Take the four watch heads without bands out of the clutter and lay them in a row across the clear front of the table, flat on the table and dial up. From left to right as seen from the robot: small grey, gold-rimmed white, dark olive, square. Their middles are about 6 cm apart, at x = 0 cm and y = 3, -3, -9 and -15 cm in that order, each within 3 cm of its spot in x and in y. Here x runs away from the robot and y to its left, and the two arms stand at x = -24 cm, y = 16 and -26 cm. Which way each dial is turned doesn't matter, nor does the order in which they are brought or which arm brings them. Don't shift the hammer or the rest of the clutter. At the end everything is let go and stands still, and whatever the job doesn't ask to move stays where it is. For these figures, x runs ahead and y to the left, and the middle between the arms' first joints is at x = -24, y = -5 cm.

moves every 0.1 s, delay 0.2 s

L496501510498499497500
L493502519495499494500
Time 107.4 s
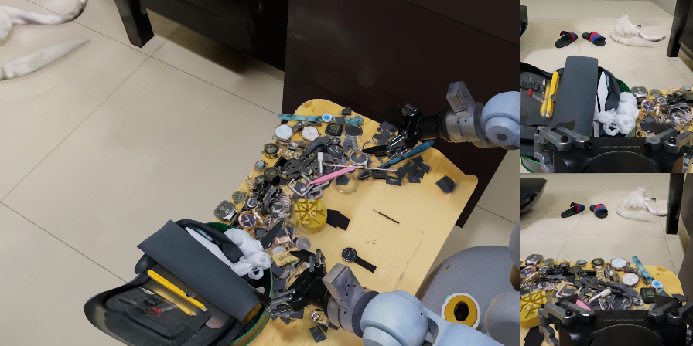C556 R552754449424557532541503591103e688703380 L498753367440557556566497575103e614705272

L488498531494499493460e416509476
L486498535493498492460e365495453
L491504527491500493460e371486462
L491509529489500491477e377483491
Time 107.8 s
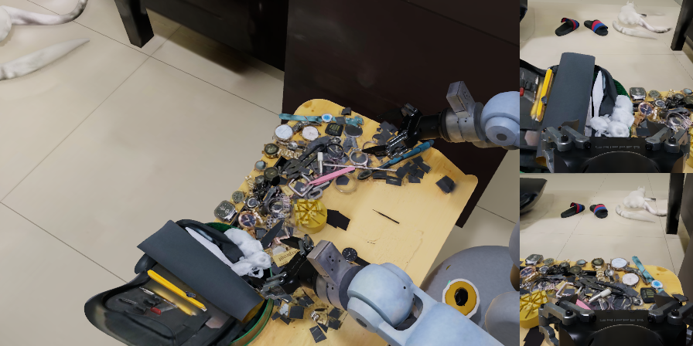C556 R552754449424557532541503591103e688703380 L494752377443565551563494578074e594706272

L486509531488500491489e391483518
L483502530491500494500e421487529
L482502529492500494500
L484508530492499492500
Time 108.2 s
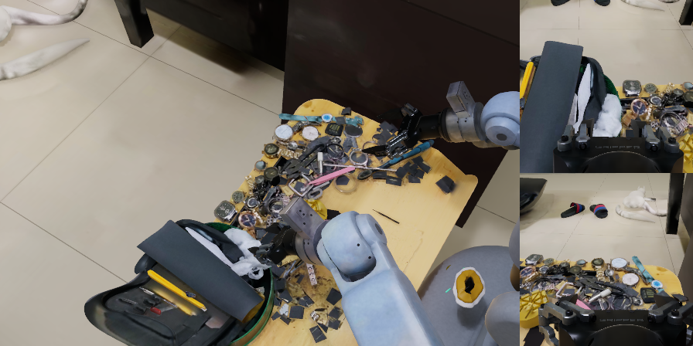C556 R552754449424557532541503591103e688703380 L490756389454580539561496579052e552701274

L483505528494499494500
L484509526493498493500e458483540
L483514527491498492500e458479546
L481511525493498494500
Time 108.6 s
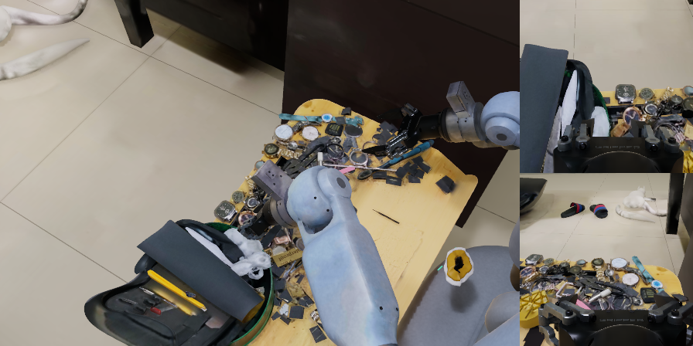C556 R552754449424557532541503591103e688703380 L486760399463588531558496581052e536697288

L482514522493498493500
L485519519492498492500e471474542
L484513516493498495500
L485511512495498496500
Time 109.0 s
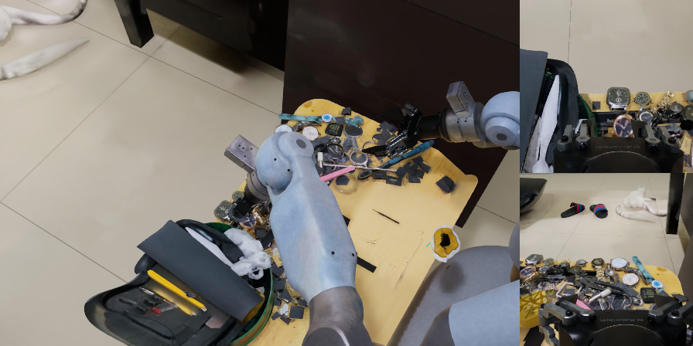C556 R552754449424557532541503591103e688703380 L481767409474594521556497583052e524689305

L491512510496499496500e485479527
L490510507496499497500e486479524
L491508506496499498500
L494504504
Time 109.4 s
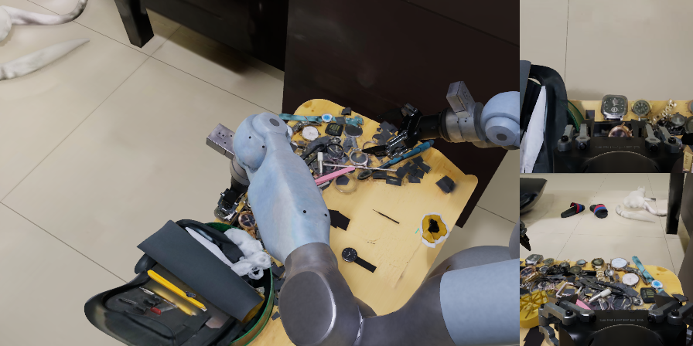C556 R552754449424557532541503591103e688703380 L478771414479597515555499584052e518682317

L497504503e492486510
L497505504499500498500e490483510
L492504501
L494504503
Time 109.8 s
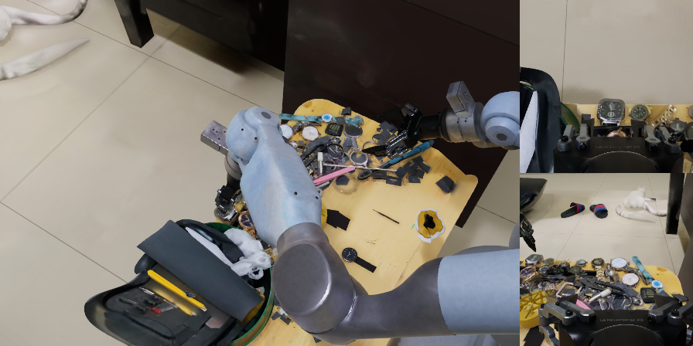C556 R552754449424557532541503591103e688703380 L476773415482597513554499584052e516677322

L498505505499500499500e496488513
L498503504e493484511
L494499501
L497500499
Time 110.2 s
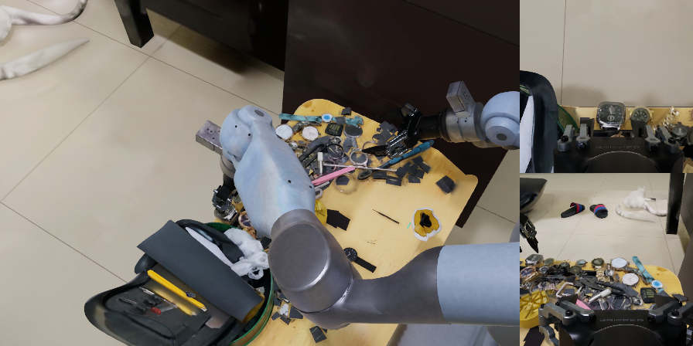C556 R552754449424557532541503591103e688703380 L475775417483598512554499584052e514673326

hold
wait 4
L501506501
L502513501
L501517500
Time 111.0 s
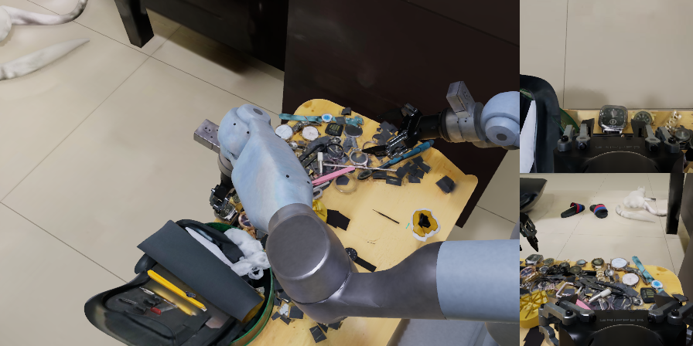C556 R552754449424557532541503591103e688703380 L475775417482598512554500584052e514672328

L499517499e500494511
L497513499e498491511
L493508497
L496506499
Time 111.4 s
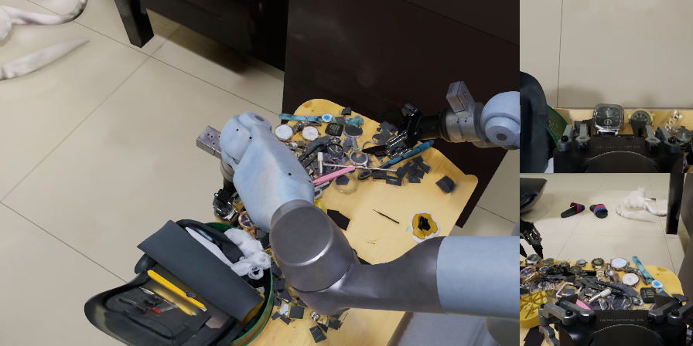C556 R552754449424557532541503591103e688703380 L475782418483598512554499584052e515672331

L499505500
L500503499500500500460e498495504
L500502498500500500460e498494502
L498500498499501501460
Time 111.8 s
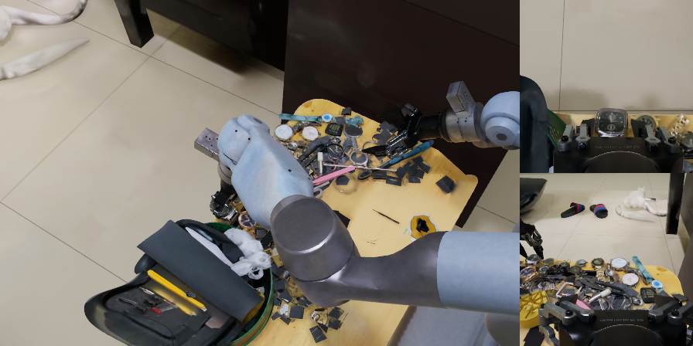C556 R552754449424557532541503591103e688703380 L475784418483598512554499584044e515670333

L499500499499500500460
L500500499500500500460
L500498499
L499496498
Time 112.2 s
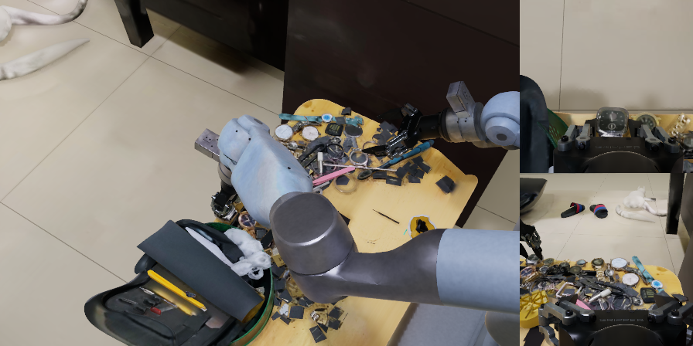C556 R552754449424557532541503591103e688703380 L474784418483598512554500584044e514669333

L498490498
L498484499
L500476500e489481494
L502472499e486478491
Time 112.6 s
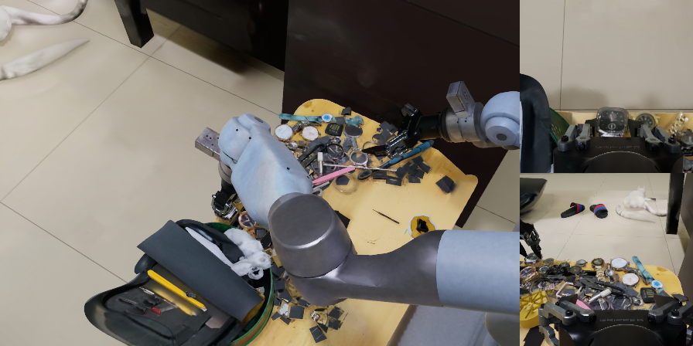C556 R552754449424557532541503591103e688703380 L474780418482598511554500584044e513667331

L498481497
L499494498
L500500498
L499500498
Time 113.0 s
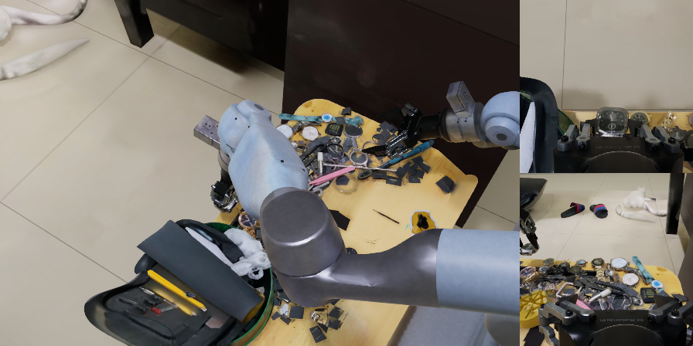C556 R552754449424557532541503591103e688703380 L475773418483598512554499584044e510662329

L499500498
L499500498
L499500498
L499500498
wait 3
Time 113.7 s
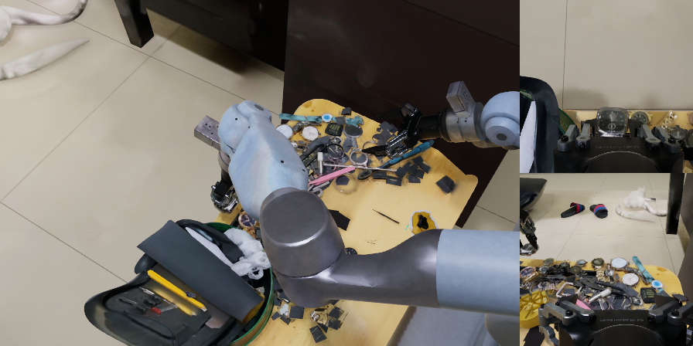C556 R552754449424557532541503591103e688703380 L475773417482598512554500584044e509662328

hold
L512497499
L524493498
L535493500500503500490
L539494499500505499490
L536496498500505499490
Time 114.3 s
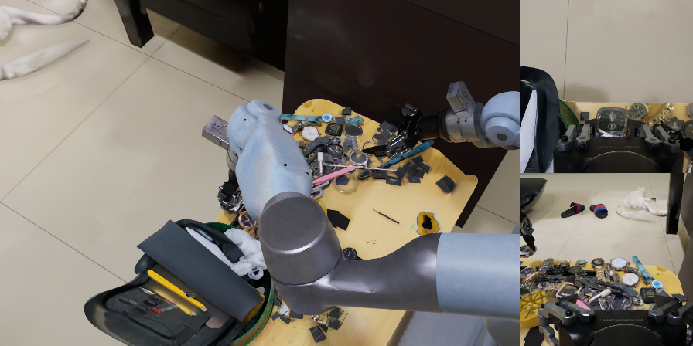C556 R552754449424557532541503591103e688703380 L482771416481598511554501584044e508662326

L535499497500505500490
L537500497501505500490e497497494
L540501497500505499490e498497495
L523500498500504500490
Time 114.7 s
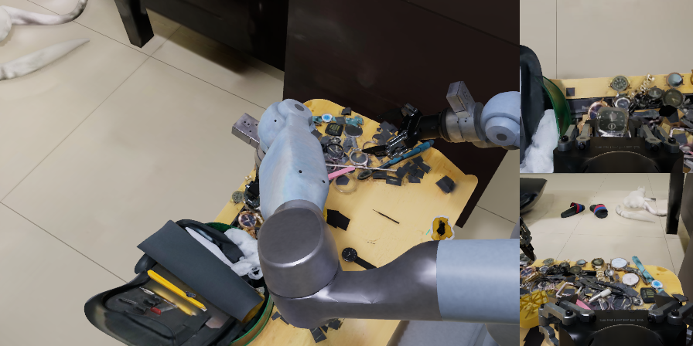C556 R552754449424557532541503591103e688703380 L496770415483598513560500580044e508662322

L523500499501504500490
L530501496500504500490
L539502496500505499490
L525502499500504500490
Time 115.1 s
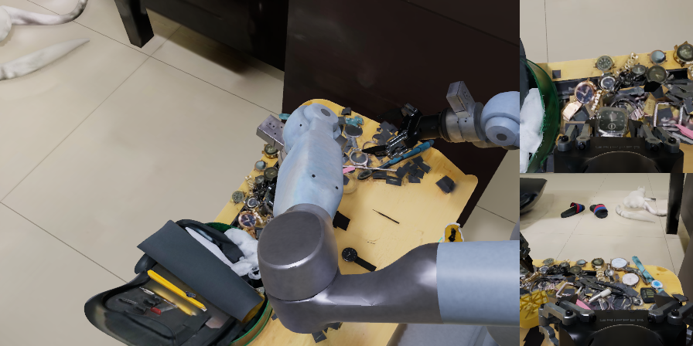C556 R552754449424557532541503591103e688703380 L507770413483598513564500577044e507662321

L524502498500504500490
L531501498500504500490
L541502497500505499490
L526501499500504500490
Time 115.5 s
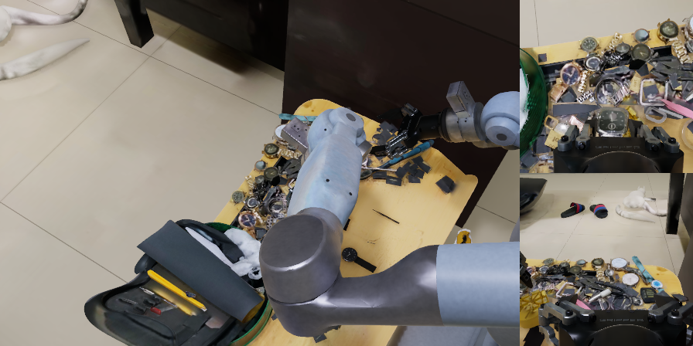C556 R552754449424557532541503591103e688703380 L520770412484598514568500573044e508664321

L525501499500504500490
L530501498500504500490
L541502497500506499490e507514502
L526501499500504500490e505510501
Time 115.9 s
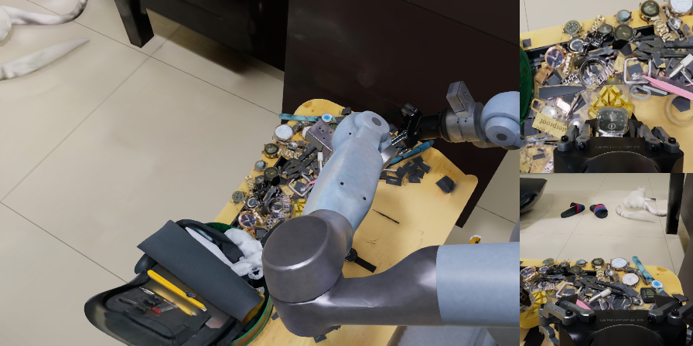C556 R552754449424557532541503591103e688703380 L529770411485598514571501570044e509666321

L527501500501503499490
L532500499501504500490
L541502497500506499490
L526501499500504499490
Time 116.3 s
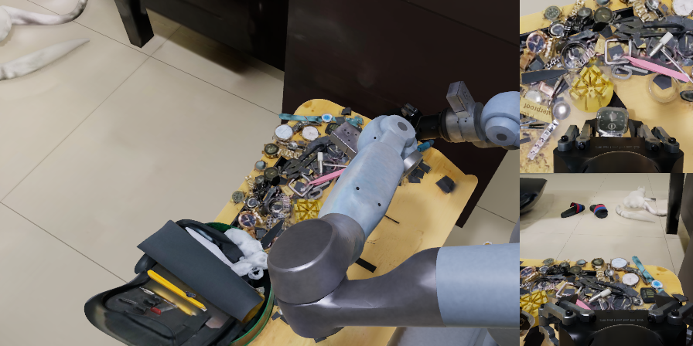C556 R552754449424557532541503591103e688703380 L540771410485598516575501566044e511669322

L524501499500503500490
L531501498500504500490
L543501497500506499490
L525501498500504500490
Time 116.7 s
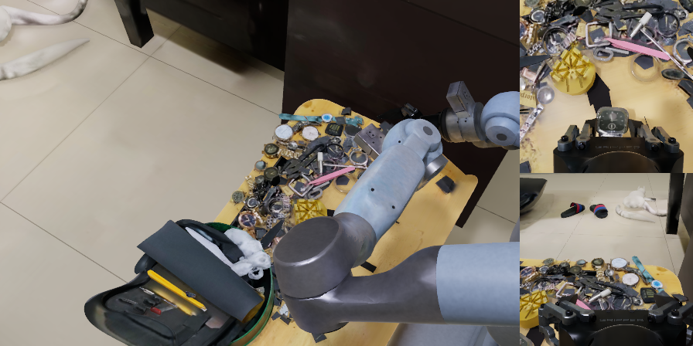C556 R552754449424557532541503591103e688703380 L552771409487598516579500562044e513671325

L525502498500504500490
L530503498501504500490
L541503497501506499490
L538507496500505499490
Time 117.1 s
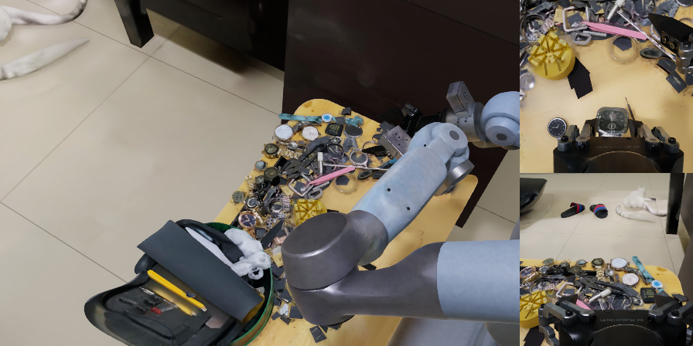C556 R552754449424557532541503591103e688703380 L563772408487598517582500557044e516675329

L534510497500504499490
L527510497500503500490
L518512498
L513513499
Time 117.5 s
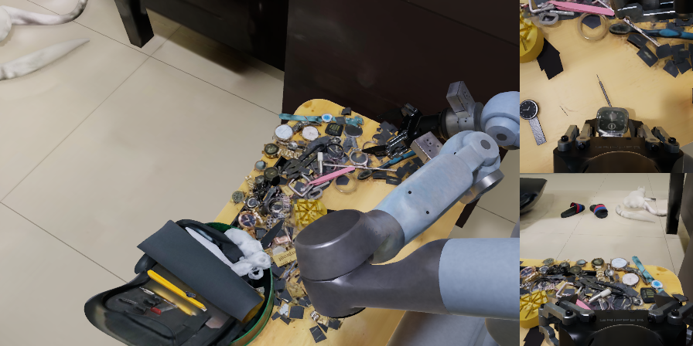C556 R552754449424557532541503591103e688703380 L576775406489598518585500553044e520679332

L510512499
L509510500
L507507501
L505506501
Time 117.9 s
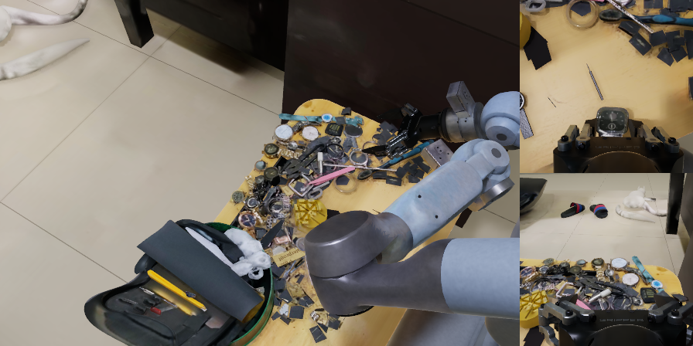C556 R552754449424557532541503591103e688703380 L580779405489598518585500552044e523682334

L504506502
L504507501
L504508501
L503507501
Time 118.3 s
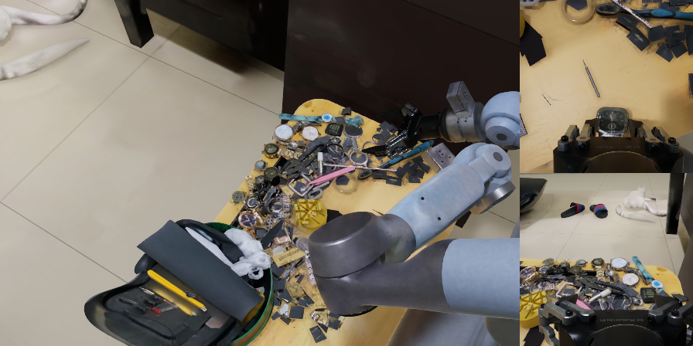C556 R552754449424557532541503591103e688703380 L581782405489598518585500552044e524683334

L503503501
L502501502
L502500502
L502500502
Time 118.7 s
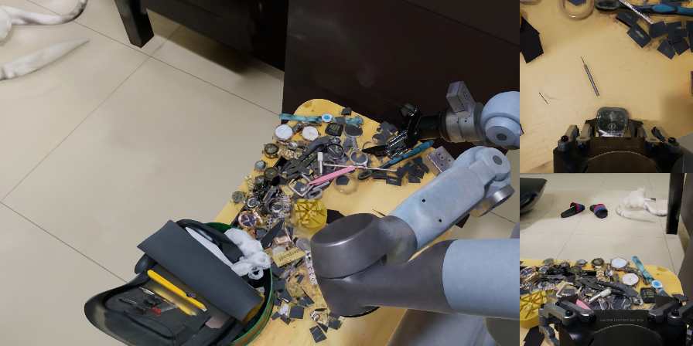C556 R552754449424557532541503591103e688703380 L581783405489598518585500552044e525684334

L502500502
L502500502
L502500502
L502500501
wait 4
L500500500500500500514
L500500500500500500514
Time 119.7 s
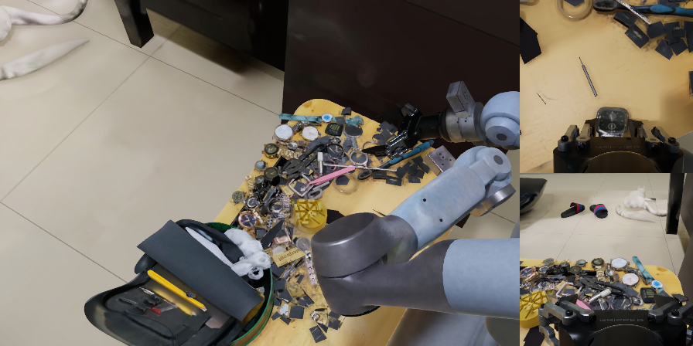C556 R552754449424557532541503591103e688703380 L581783405489598518585500552044e525684334

L500500500500500500511
hold
hold
hold
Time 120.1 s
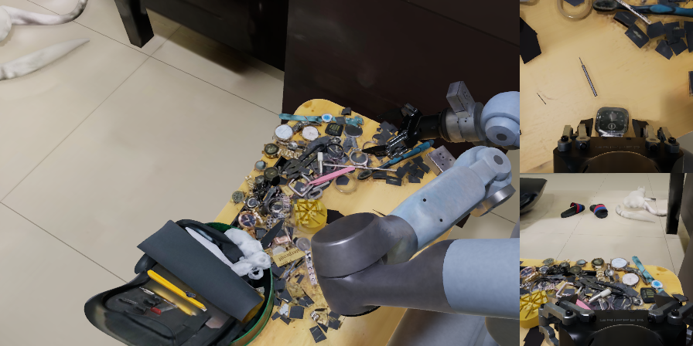C556 R552754449424557532541503591103e688703380 L581783405489598518585500552055e525684335

hold
L499489500
L499478499
L483470504500497500500
L467469507500493500500
L458477510501491501500
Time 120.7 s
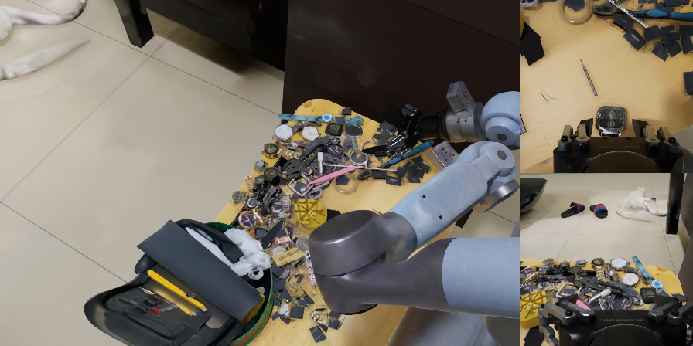C556 R552754449424557532541503591103e688703380 L580777405489598517585500553055e523681334

L461487510501492501500
L463493508500492501500
L474495506500494501500
L473496506501494501492
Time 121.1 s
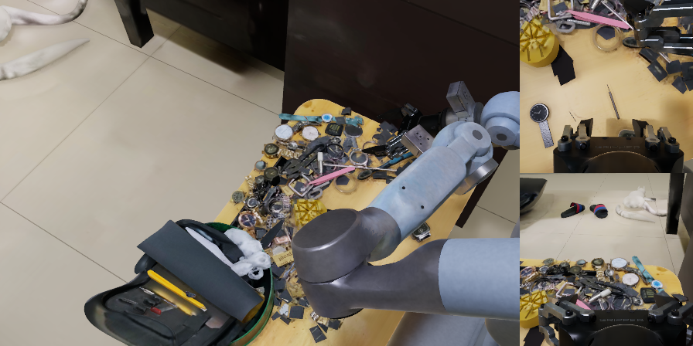C556 R552754449424557532541503591103e688703380 L565770409486598516578500563055e518677331

L468497506500493500492
L459497508500491501494e490486496
L472497506501494501500e492486501
L472498505500494501500
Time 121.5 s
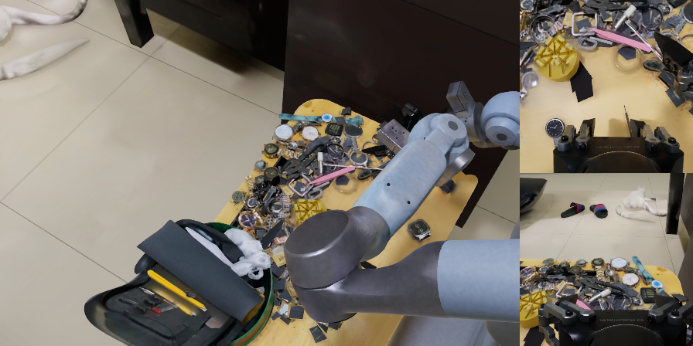C556 R552754449424557532541503591103e688703380 L554769412485598516572500570048e515674329

L467500504499492500500
L459499508500491501500
L472499505501494501500
L473499505501494501500
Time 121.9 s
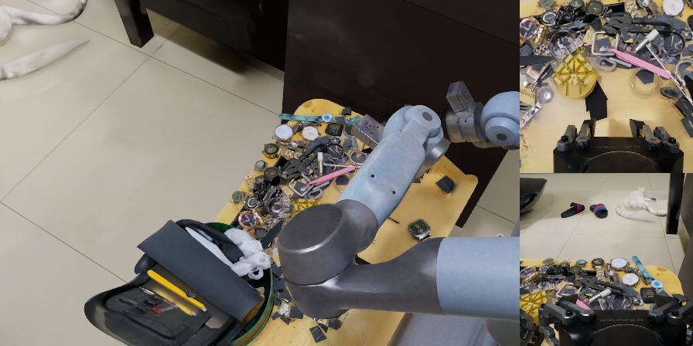C556 R552754449424557532541503591103e688703380 L542769414482597514565501576048e513670328

L467500506500492500500
L460499507500491501500
L471499505500494501500
L473499504500494500500
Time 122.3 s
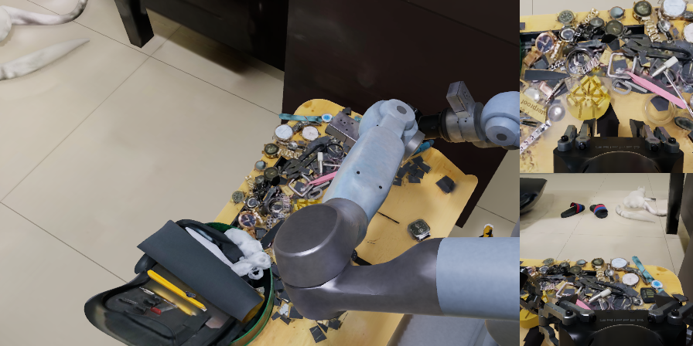C556 R552754449424557532541503591103e688703380 L530769417480597513557501582048e512669328

L467499506500492500500e497493502
L460499508501491501500
L473499506501494501500
L475500505500494500500
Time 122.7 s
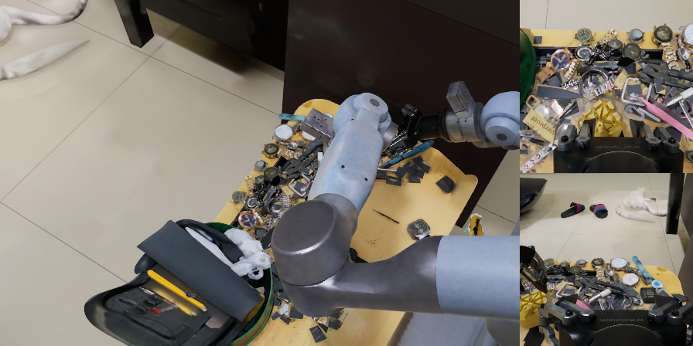C556 R552754449424557532541503591103e688703380 L518769419479597512549500587048e512667329

L469500507500493500500
L461499508500492501500
L474499505500494501500
L475501506501494500500
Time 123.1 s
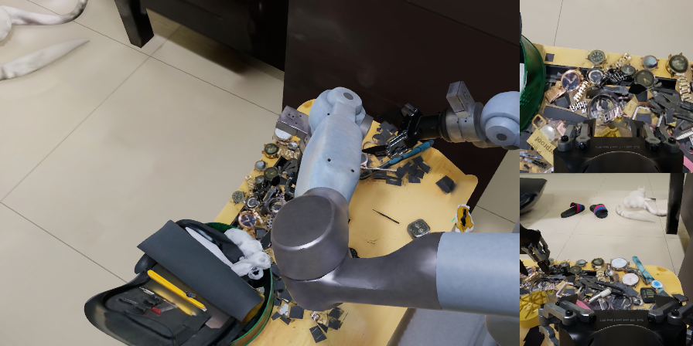C556 R552754449424557532541503591103e688703380 L506769422477597509540501591048e512667331

L470505508501493500500
L465505506500492501500
L471506505500493500500
L477506504500495500500
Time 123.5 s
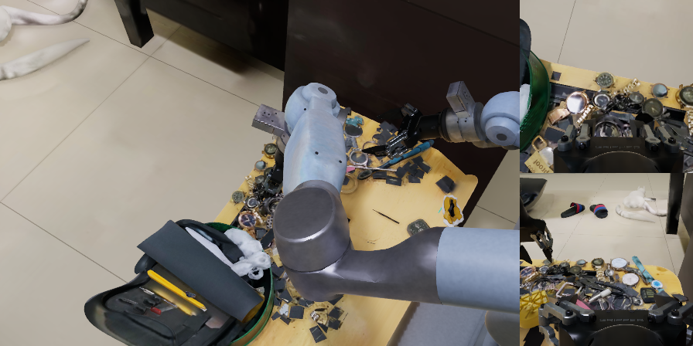C556 R552754449424557532541503591103e688703380 L496771424475597508533501594048e513667334

L481506503500496500500
L486505503500497500500e506507505
L491503501e505507502
L495504500
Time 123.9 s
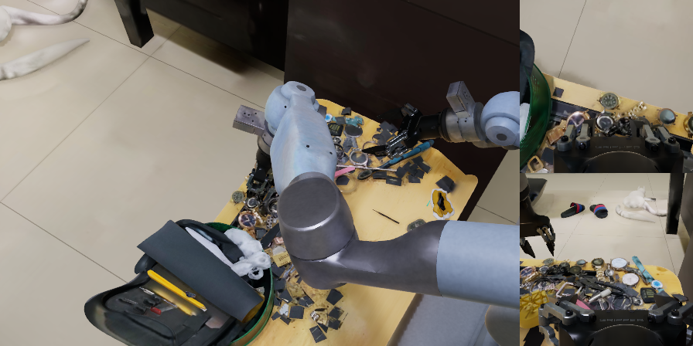C556 R552754449424557532541503591103e688703380 L488773426474596507528500596048e515667337

L494504501
L493503501
L493503501
L493504501
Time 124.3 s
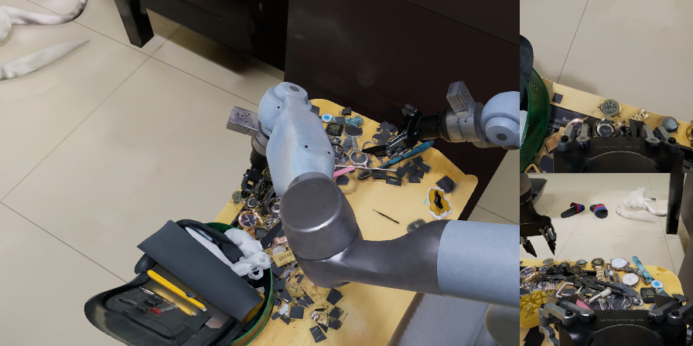C556 R552754449424557532541503591103e688703380 L486775427475597507527500596048e516669339

L493504501
L496502499
L498501499
hold
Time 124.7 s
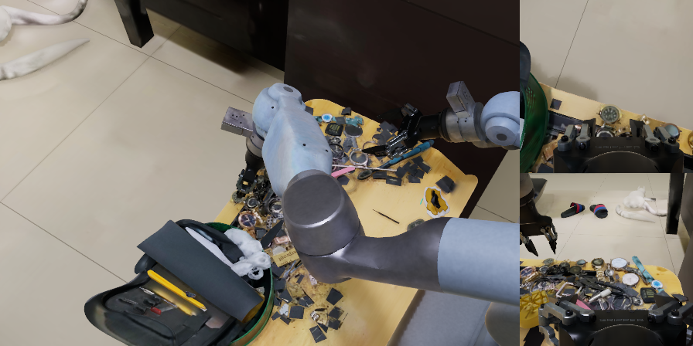C556 R552754449424557532541503591103e688703380 L483776427475597507527500596048e517669340

hold
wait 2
L498507500500498500500
L497513500500497500500
L496515499
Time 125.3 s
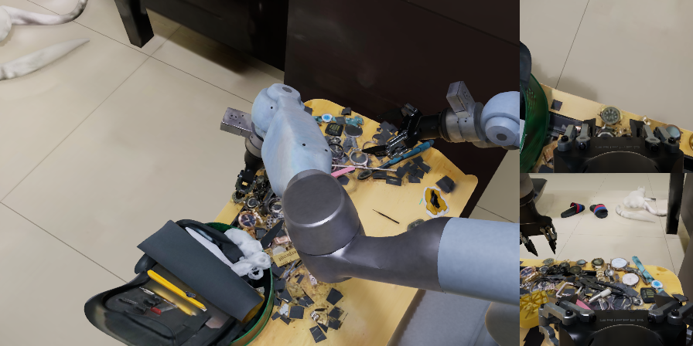C556 R552754449424557532541503591103e688703380 L483777428475597507526500596048e518669341

L495515499
L496512499
L497510498
L497506499
